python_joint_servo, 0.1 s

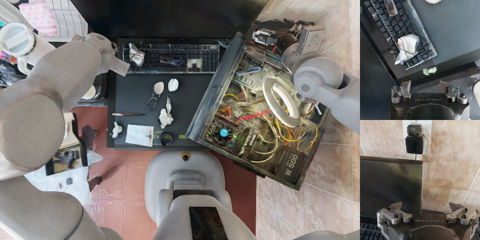R joints -121 -45 67 106 128 -3 29, 657 -221 312, 80 12 -59, 16 -99 1, 102. L joints 121 77 -29 -91 -50 0 20, 579 325 153, 31 13 -94, -86 45 -22, 67. Camera 295 74 971, 5 -2 -100, 2 -100 2
right.servo_j([-2.109, -0.789, 1.174, 1.845, 2.231, -0.053, 0.511])
right.gripper.move(0.102)
left.servo_j([2.112, 1.340, -0.509, -1.583, -0.877, 0.002, 0.355])
left.gripper.move(0.067)

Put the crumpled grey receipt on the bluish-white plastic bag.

left.servo_j([2.110, 1.341, -0.539, -1.576, -0.759, -0.073, 0.372])
